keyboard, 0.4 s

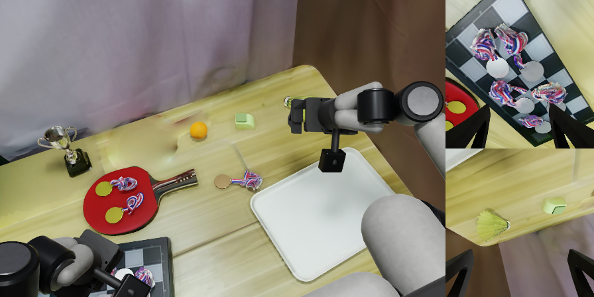R 188 655 494, -21 85 49, -98 -18 -10, 89. L -212 670 165, -1 100 0, -45 0 -89, 57. Camera 825, 0 84 54, 100 0 0

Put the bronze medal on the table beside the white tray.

R> a46 f60 s25 k2 q10 l6
